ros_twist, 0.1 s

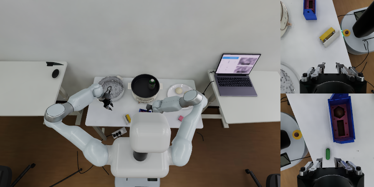R 399 -141 67, -1 0 -100, 93 -36 -1, 32. L 450 253 202, -7 -25 -96, -97 25 0, 29. Camera -128 10 1465, 50 -1 -86, 0 -100 1

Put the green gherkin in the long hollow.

right_twist: {linear: {x: -0.003, y: -0.001, z: -0.003}, angular: {x: 0.00, y: 0.00, z: 0.00}}
right_gripper: {position: 0.032}
left_twist: {linear: {x: 0.008, y: -0.001, z: 0.000}, angular: {x: 0.00, y: 0.00, z: 0.00}}
left_gripper: {position: 0.030}
